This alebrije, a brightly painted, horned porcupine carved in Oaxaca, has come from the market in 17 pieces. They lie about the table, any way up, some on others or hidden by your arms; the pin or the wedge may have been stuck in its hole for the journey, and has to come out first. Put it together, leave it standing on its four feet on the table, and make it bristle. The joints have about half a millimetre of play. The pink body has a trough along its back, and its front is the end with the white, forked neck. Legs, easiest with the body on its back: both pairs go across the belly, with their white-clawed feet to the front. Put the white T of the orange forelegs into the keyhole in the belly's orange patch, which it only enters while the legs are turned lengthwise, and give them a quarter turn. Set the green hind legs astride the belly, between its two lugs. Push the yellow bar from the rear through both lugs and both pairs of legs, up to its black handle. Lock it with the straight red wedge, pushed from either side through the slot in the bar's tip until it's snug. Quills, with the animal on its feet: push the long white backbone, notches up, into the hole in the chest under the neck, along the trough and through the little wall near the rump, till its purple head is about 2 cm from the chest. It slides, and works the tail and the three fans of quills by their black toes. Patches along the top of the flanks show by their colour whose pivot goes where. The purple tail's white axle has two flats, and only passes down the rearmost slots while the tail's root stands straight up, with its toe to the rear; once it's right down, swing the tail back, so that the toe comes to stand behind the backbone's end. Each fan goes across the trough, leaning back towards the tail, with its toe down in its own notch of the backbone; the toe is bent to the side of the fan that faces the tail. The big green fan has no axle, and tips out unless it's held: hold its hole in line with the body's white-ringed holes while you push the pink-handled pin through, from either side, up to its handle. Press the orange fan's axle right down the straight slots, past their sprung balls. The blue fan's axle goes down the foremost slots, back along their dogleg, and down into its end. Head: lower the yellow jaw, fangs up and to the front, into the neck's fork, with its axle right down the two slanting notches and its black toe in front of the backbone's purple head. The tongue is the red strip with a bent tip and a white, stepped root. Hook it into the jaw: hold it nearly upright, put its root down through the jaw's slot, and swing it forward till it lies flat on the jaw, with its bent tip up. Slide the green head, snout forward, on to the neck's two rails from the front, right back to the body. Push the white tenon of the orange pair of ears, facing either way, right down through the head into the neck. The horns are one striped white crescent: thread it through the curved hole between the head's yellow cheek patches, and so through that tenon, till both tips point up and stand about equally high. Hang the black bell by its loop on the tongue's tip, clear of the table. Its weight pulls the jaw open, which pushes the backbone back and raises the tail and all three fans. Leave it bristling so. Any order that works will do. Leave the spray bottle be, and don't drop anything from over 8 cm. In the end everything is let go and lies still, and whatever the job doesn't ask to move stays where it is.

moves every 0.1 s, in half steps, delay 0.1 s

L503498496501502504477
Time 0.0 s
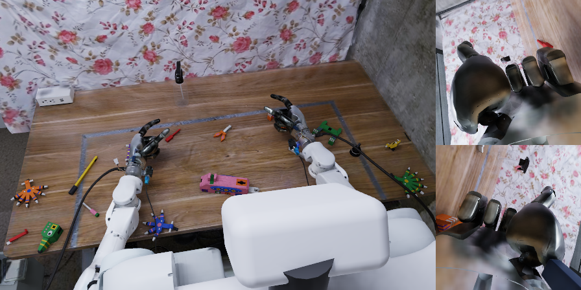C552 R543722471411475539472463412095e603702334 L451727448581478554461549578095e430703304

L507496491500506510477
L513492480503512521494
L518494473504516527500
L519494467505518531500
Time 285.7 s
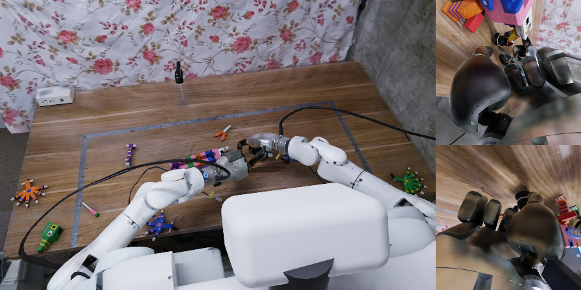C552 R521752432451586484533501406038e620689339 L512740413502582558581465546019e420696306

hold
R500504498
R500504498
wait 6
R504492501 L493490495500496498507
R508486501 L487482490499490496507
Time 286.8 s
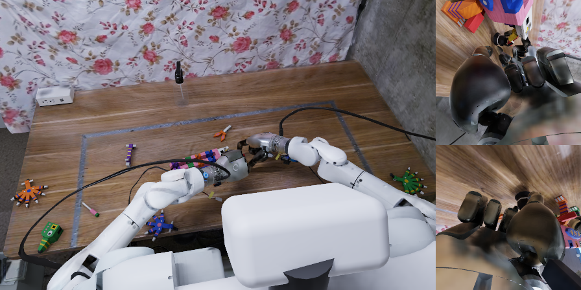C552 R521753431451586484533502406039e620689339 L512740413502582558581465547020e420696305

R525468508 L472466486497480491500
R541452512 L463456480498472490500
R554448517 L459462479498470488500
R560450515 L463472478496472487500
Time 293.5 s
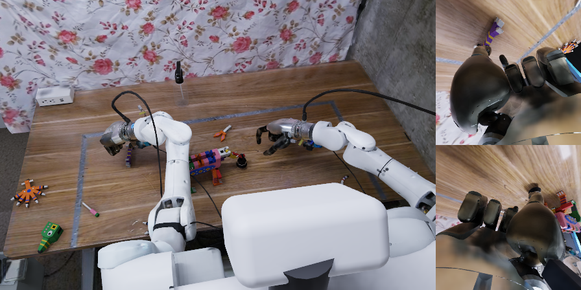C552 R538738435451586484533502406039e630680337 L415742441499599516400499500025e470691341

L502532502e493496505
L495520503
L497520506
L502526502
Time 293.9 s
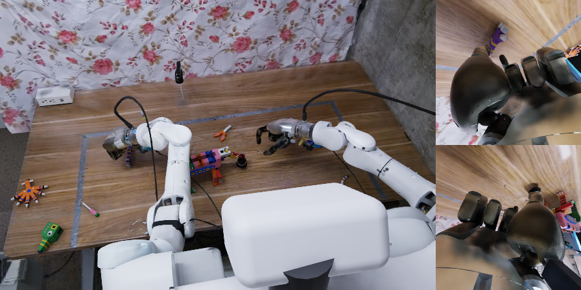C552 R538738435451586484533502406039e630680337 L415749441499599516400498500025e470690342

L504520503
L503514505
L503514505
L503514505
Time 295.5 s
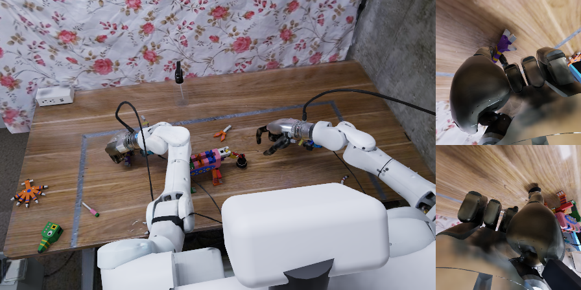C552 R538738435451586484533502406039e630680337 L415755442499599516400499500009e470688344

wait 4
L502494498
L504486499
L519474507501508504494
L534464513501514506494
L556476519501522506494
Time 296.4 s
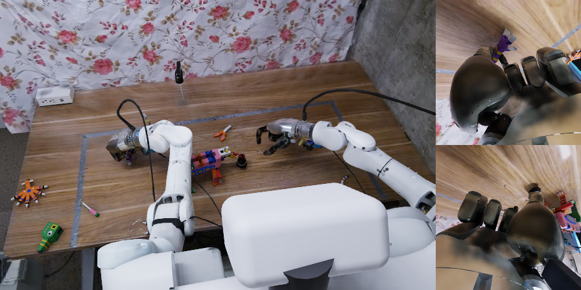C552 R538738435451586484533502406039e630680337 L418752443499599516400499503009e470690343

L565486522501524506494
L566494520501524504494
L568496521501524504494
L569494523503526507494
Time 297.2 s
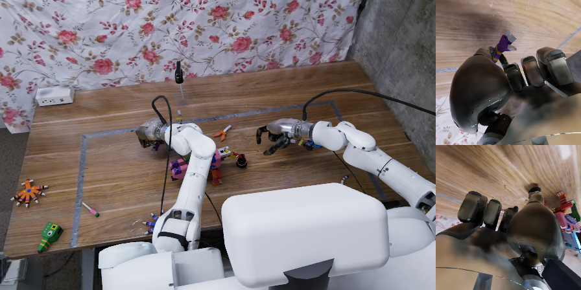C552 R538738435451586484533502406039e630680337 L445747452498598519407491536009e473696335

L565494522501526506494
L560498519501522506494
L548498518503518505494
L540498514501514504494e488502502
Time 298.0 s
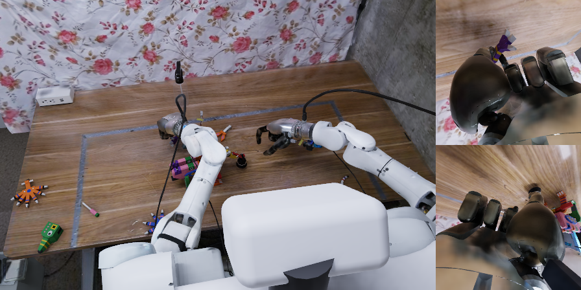C552 R538738435451586484533502406039e630680337 L462747458497598521418486556009e473697334

L513510506502504502494
L514512504500504502494
L512508502
L508508503e491498505
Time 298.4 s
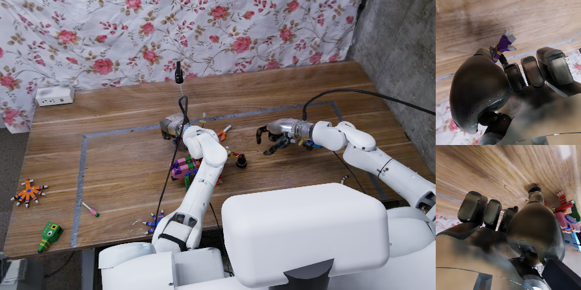C552 R538738435451586484533502406039e630680337 L464749459497598522420484558009e473697334

L506510503e489498506
L493502505
L491496505
L497496504
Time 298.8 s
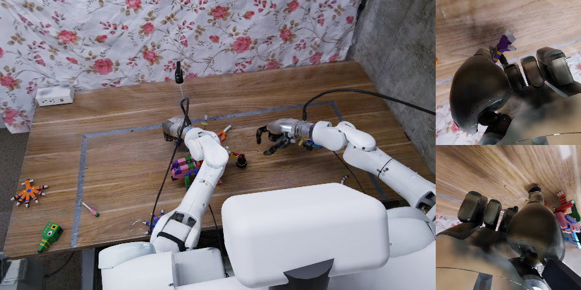C552 R538738435451586484533502406039e630680337 L465751459497598521420485559009e472697334

L497496504
L497496504
L499494504
L499496504
L500496502
L498496502
L500496502
L500496502
L500496502
L500496502
L500496502
L500496502
L500496502
L500496502
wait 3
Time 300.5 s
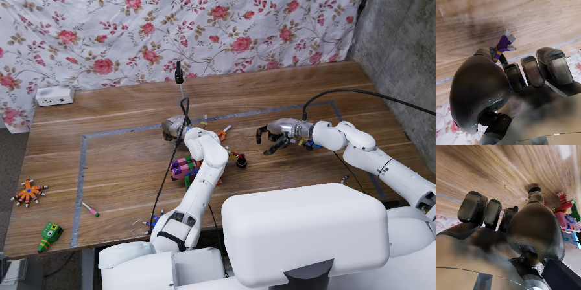C552 R538738435451586484533502406040e630680337 L465751459497598522420484558009e472697335

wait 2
L498504500
L498506500500502500494
L498512500
L498518500498502498494
L496522497
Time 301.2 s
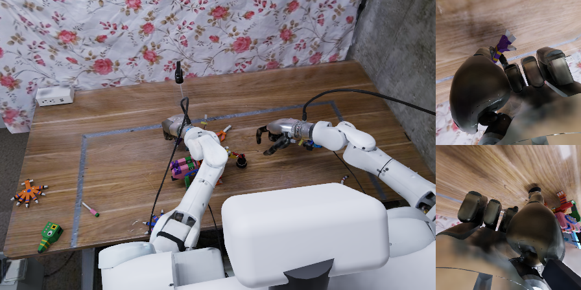C552 R538738435451586484533502406040e630680337 L465751460497597523421484559009e472697335

L494522497
L496522497498502500494
L499522496e490500500
L499518496
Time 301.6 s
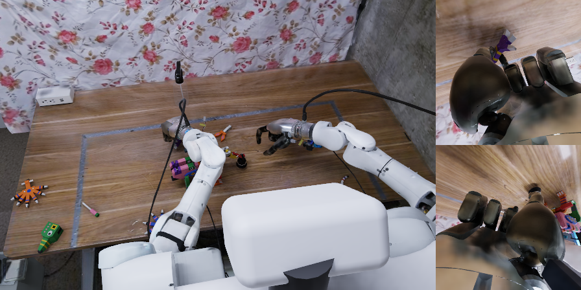C552 R538738435451586484533502406040e630680337 L464754460498598522421485560009e471697335

L492512499
L494508499
L498506498
L498506498
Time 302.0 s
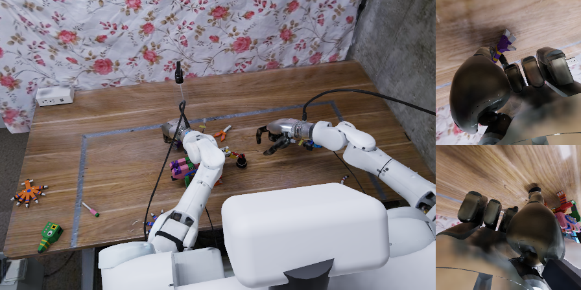C552 R538738435451586484533502406040e630680337 L464756460498598522422484560009e471697335

L498506498
L499506496
L499506496
L498506498
L498506498
L499506496
L499506496
L498506498
L498506498
L498506498
L499506496
L499506496
L498506498
L498506498
L500506498
L501506496
L499506496
L499506496
L501506496
L501506496
L498506498
L498506498
L501506496498500498518
L501506496498500498518
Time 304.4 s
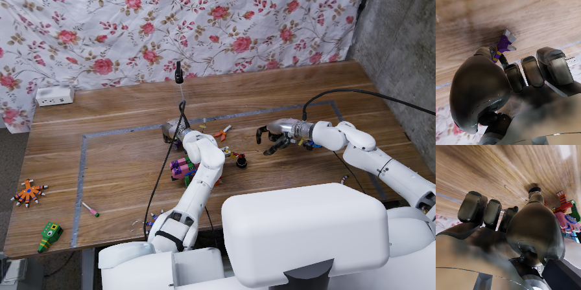C552 R538738435451586484533502406040e630680337 L464756460498598522422485560010e471697335

L499506496498500500512
L498504498
L498504498
L498504498
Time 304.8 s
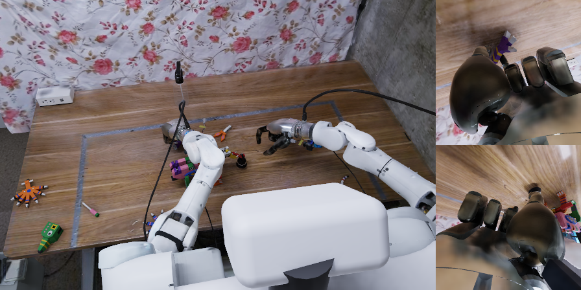C552 R538738435451586484533502406040e630680337 L464756460498598521421485560021e470697335

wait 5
L498494498
L499486496
L489466494
L475452490
L445442487
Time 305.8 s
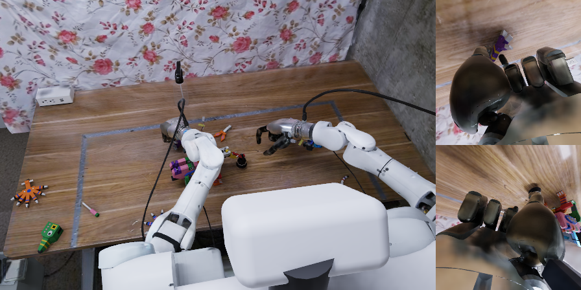C552 R538738435451586484533502406040e630680337 L463752458498598520422486561021e467698334

L424440484
L405440483
L399442484
L397442484
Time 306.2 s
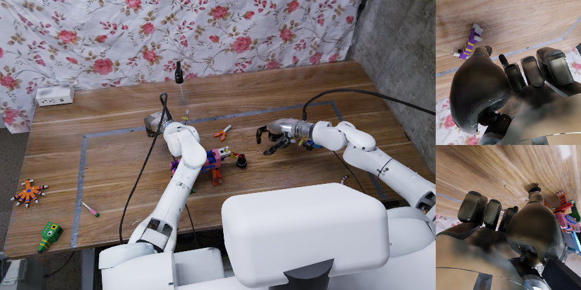C552 R538738435451586484533502406040e630680337 L449741455499598520422486561021e456700330

L399442484
L400440482
L400438482
L403442483
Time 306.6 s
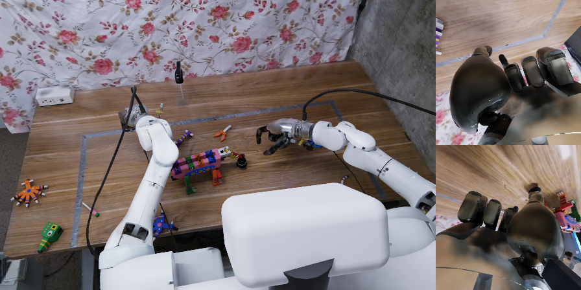C552 R538738435451586484533502406040e630680337 L431730452499598521422486561021e442700326

L407444486
L431458489
L451468492
L481486495
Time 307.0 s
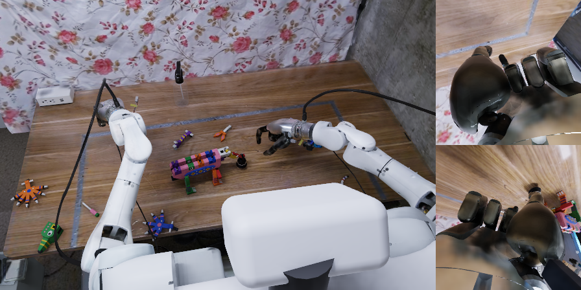C552 R538738435451586484533502406040e630680337 L415721449498598521421485560021e433697324

L492492499
hold
hold
hold
R488500510501498496487
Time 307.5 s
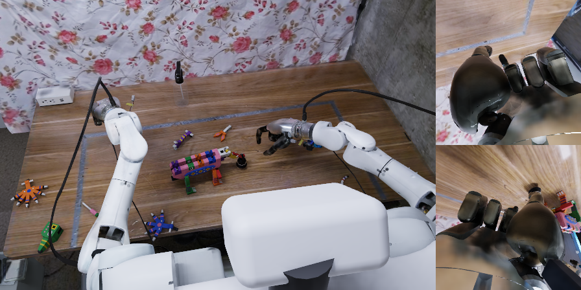C552 R538738435451586484533502406040e629680338 L413720449498598521421485560021e432697323

R477502521503498494487
R452500533507494493495
R442504537508492489500
R442500534508492489500
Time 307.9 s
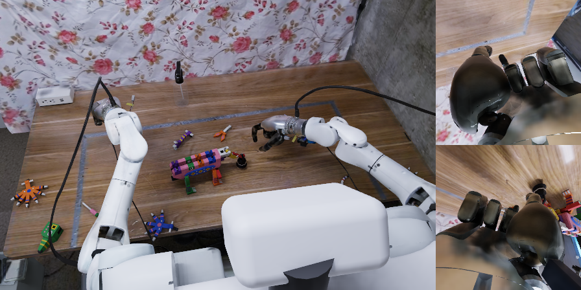C552 R533739440456589486536503407029e625682342 L413720449498598521422485560021e432697323

R440500533508492489500
R434502532508490487500
R428502531508490487500
R429502529510488485500
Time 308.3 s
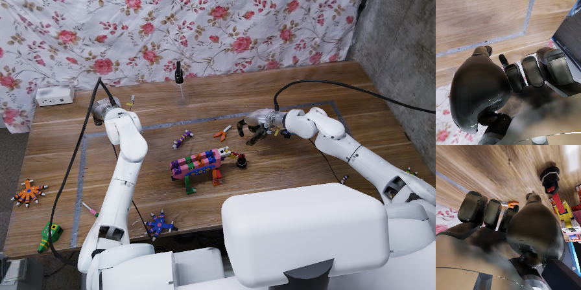C552 R521740446466593489542504409029e615684352 L413720449498598521422485560021e432697323

R427504527510488485500
R428502523510488485500
R424504519511488483500
R425504517511488483500
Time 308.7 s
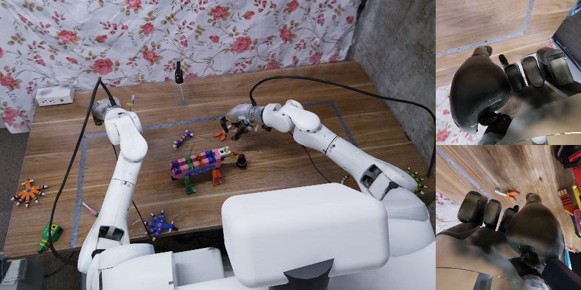C552 R508741452477597494549506413029e603683361 L413720449498598521422485560021e432697323

R423504514511488483500
R425504511511488483500
R424504506511488483500
R424506504511488483500
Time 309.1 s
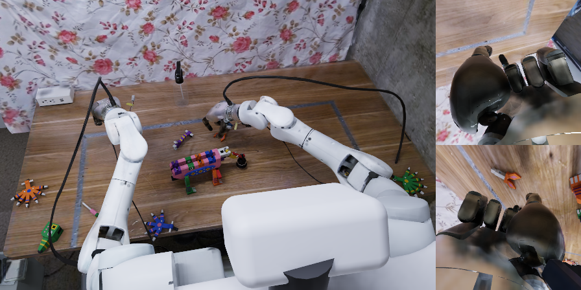C552 R493742455489599500557507418029e589681367 L413720449498598521422485560021e432697323

R425506500513486482500
R424506496513486480500
R426504493511488481500
R425504488511486481500
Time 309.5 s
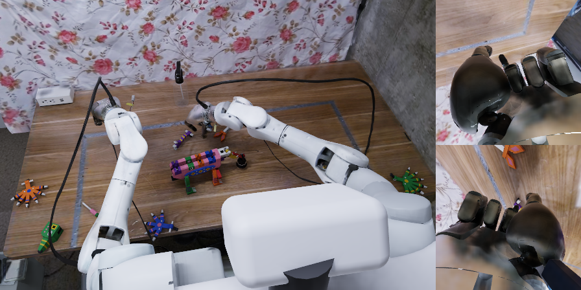C552 R479743455501600508564506424029e575677371 L413720449498598521422485560021e432697323

R427506485513486482500
R430506481513488482500
R439506478511490483500
R452504480508490487500
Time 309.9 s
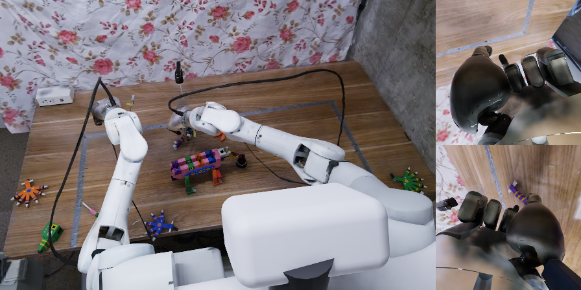C552 R465744452512598517571503430029e561673372 L413720449498598521422485560021e432697323

R462502482508492489500
R470502485505494491500
R474502486505496493500
R481500491503496494500
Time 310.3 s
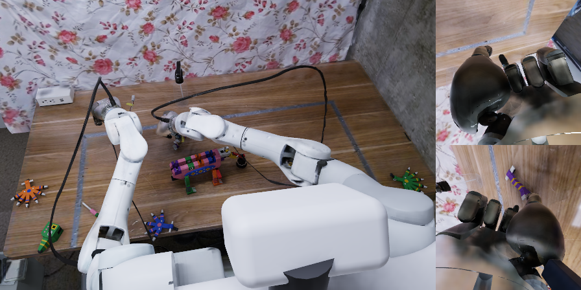C552 R458745449518596522575501433029e553671371 L413720449498598521422485560021e432697323

R485502492503498496500
R487500492503498496500
R486502488503496496500
R486500488
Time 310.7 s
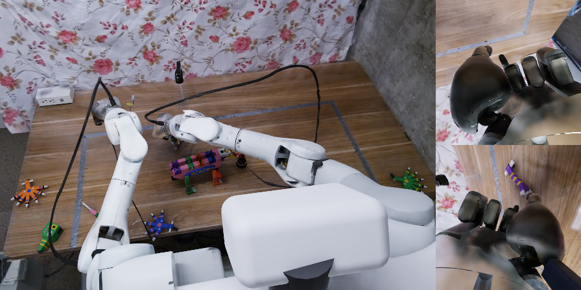C552 R455745447520595524576500435029e549670370 L413720449498598521422485560021e432697323

R485500490503498496500
R491500493
R494500497
hold
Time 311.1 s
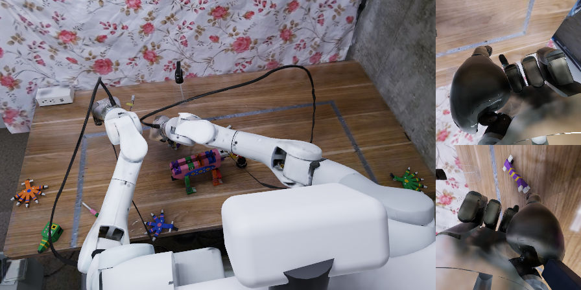C552 R453745446521594525576500436029e547670369 L413720449498598521422485560021e432697323

hold
R496496497
R496496497
hold
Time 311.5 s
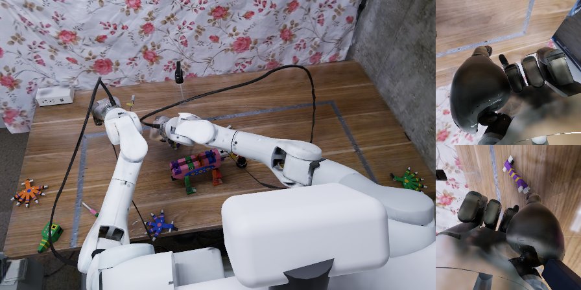C552 R453745446522594525576500436029e547670369 L413720449498598521422485560021e432697323

hold
hold
R509508509
R515514519
R524524528
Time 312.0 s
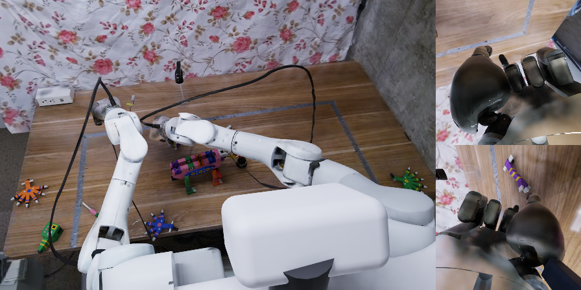C552 R454746446521594525577500436029e547670369 L413720449498598521422485560021e432697323

R524530530
R522528526
R510516512
R505514507
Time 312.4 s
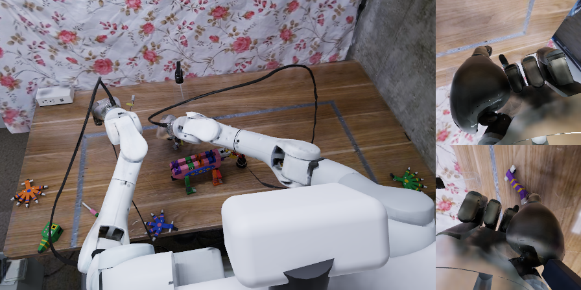C552 R458751452522594526576500435029e546669369 L413720449498598521422485560021e432697323

R501518504
R503520505
R503518505
R502512502
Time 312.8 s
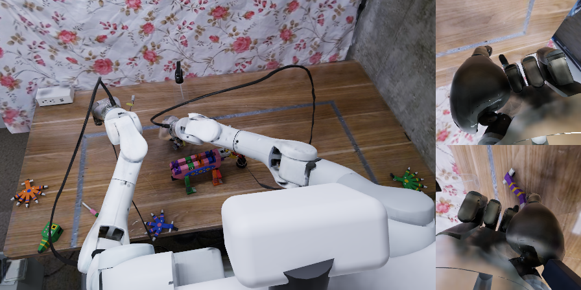C552 R459754454522594525576500435029e544669368 L413720449498598521422485560021e432697323

R502510500e498502498
R500512500
R498512500
R498508500
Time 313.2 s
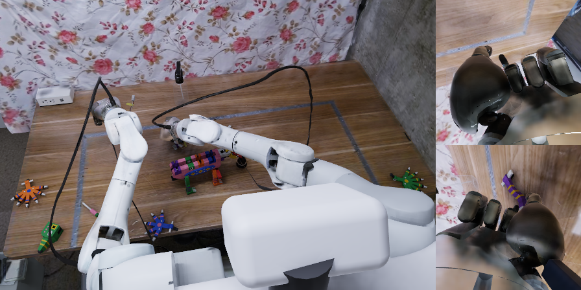C552 R460756454522594525576500435029e542668367 L413720449498598521422485560021e432697323

R500506500e500502500
R500502500502500500472e506504501
R498500498502500500472e508504503
R498502498500500502494
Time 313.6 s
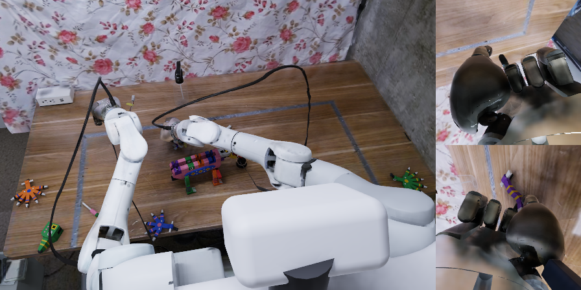C552 R460757454522594526576500435009e541668366 L413720449498598521422485560021e432697323

R500502498500498500494
R500502500500498500494
hold
hold
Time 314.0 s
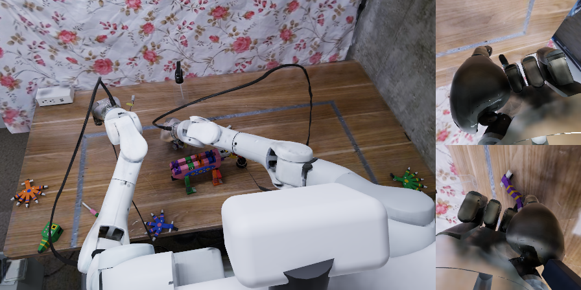C552 R460757455521594526576501436009e542668366 L413720449498598521422485560021e432697323

hold
R499500496
R498500498
hold
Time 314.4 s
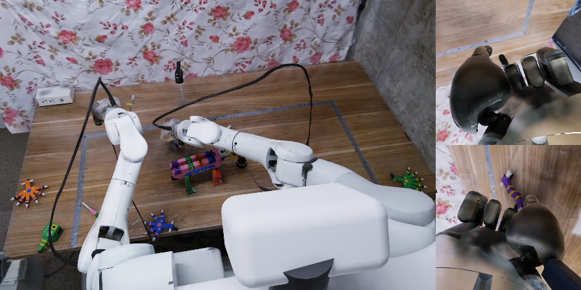C552 R460757454521594526577501436009e542668367 L413720449498598521422485560021e432697323

hold
hold
hold
R498492498 L504504488502504500500
R498484498 L510508477504508503500
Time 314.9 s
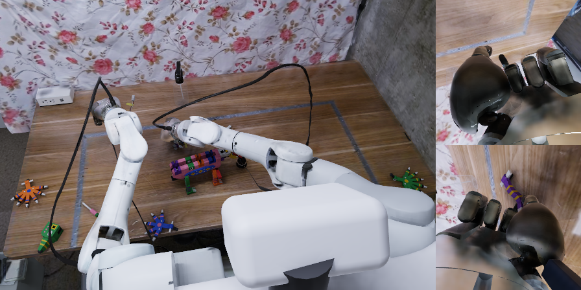C552 R460757454521594526577501436009e543668367 L414719449498598522422485561021e431697322

R499458494495504505494 L515520454507518507500
R502436490492506511494 L522528435511526508500
R497446495496504512494 L511530443505516507500
R496448487494504515494 L511534441503514507500
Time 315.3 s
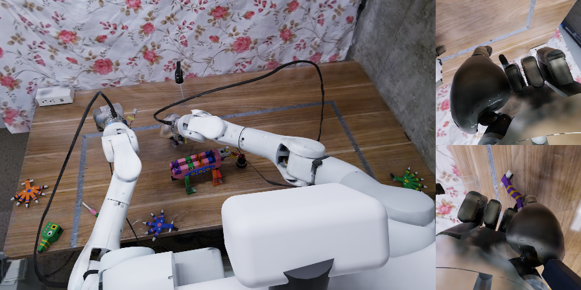C552 R460749453519596523575501434009e551669371 L417720442498596529431478569021e428700309

R498442471487506520494 L519526440509522509500
R501440478489508521494 L515528440507520509500
R499438478486508522494 L517538432505520509500
R499438467484510526494 L521534428509524509500
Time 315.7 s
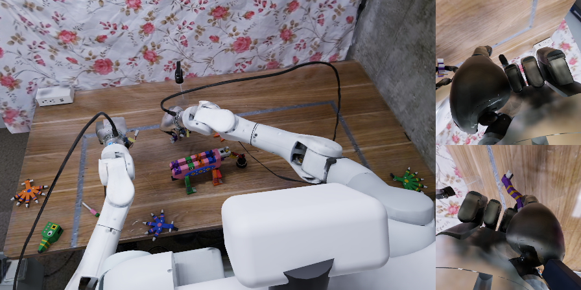C552 R460739448508599515572505431009e561672373 L421723432497593536442469575021e424701293

R501448478489508521494 L516532436507520507500
R502450474486508522494 L516538434505520507500
R501444466482510526494 L521534430509524509500
R503456478487510520494 L513530443503516509500
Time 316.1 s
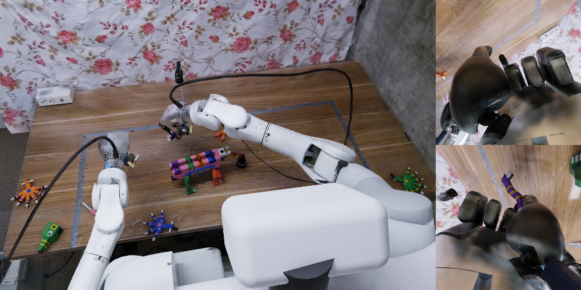C552 R460728441492600504567508427009e570675372 L425726422498590544456459580021e421699276

R502456476486510522494 L509530455499510504500
R504450464482510527494 L509516467504510503500
R504444462479512531494 L505512479502506502500
R506446462479514531494 L500512488
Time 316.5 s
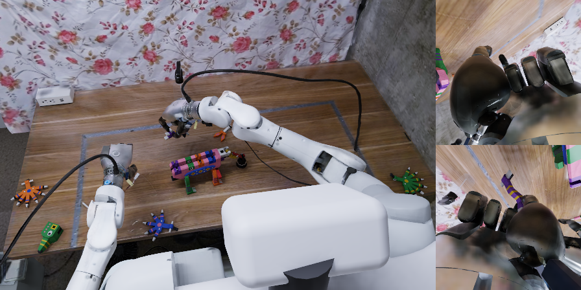C552 R459719434475597493561510421009e576681369 L427730414499588547465456583021e419695267

R504452460479514531494 L501504496
R504456458479512531494
R504462458479512531494
R506464460479514531494
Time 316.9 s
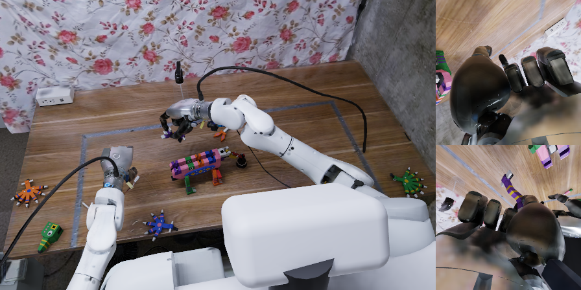C552 R459710426454587482552510415009e581688362 L427731413499589546465456583021e419695266

R506470460479514531494
R506472460479512531494
R506480458477512531494
R506484458477514531494
